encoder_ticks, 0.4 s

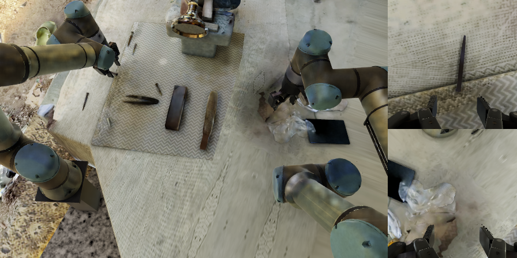R joints 97 -122 128 -97 -91 -17, 247 -310 211, 0 0 -100, -42 91 0, 65. L joints 65 -78 121 -135 -103 87, 471 340 57, -5 -22 -97, 94 -35 3, 59. Camera -295 -17 1115, 43 1 -90, 5 -100 1
3154,661,3510,942,1017,1854,65,2793,1158,3421,511,872,3036,59

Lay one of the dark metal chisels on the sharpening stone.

3154,661,3510,942,1017,1854,66,2840,1187,3356,590,909,3148,59
